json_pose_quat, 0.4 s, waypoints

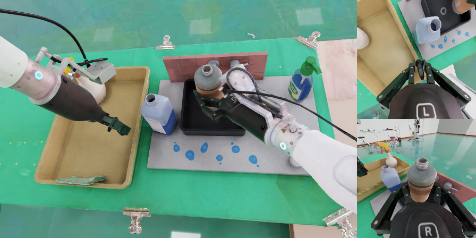R 504 67 162, 67 65 -35, 70 -72 1, 66. L 380 280 153, 10 -20 -97, -40 -90 14, 26. Camera 142 -2 700, 43 22 -88, 11 -98 -19
{"right": {"position": [0.504, 0.067, 0.162], "rotation": [0.212, -0.761, -0.310, -0.529], "gripper": 0.066}, "left": {"position": [0.380, 0.280, 0.153], "rotation": [0.088, 0.973, -0.201, 0.069], "gripper": 0.026}}

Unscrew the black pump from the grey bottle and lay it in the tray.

{"right": {"position": [0.504, 0.066, 0.162], "rotation": [0.212, -0.762, -0.310, -0.528], "gripper": 0.025}, "left": {"position": [0.365, 0.376, 0.069], "rotation": [0.053, 0.921, -0.366, 0.120], "gripper": 0.000}}
